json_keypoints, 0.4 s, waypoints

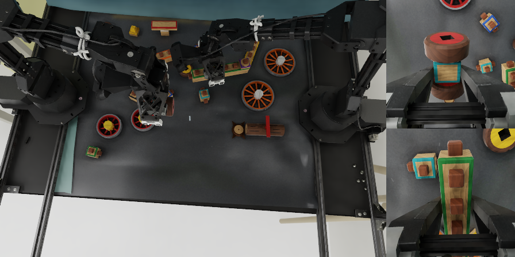R 93 -47 88, 0 2 -100, 96 29 1, 31. L -78 84 218, 2 -1 -100, 100 0 2, 31. Camera -307 -14 811, 27 1 -96, 7 -100 1
{"right": {"points": [93.3, -49.7, 208.2, 68.9, -54.7, 88.1, 117.8, -39.9, 88.4]}, "left": {"points": [-80.4, 85.3, 337.6, -53.1, 83.9, 218.0, -103.7, 83.8, 217.2]}}

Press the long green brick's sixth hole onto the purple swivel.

{"right": {"points": [45.4, -5.4, 201.5, 35.5, -8.1, 81.5, 54.6, -2.2, 81.5]}, "left": {"points": [-80.7, 85.7, 337.6, -68.4, 83.9, 217.9, -88.4, 83.9, 217.5]}}
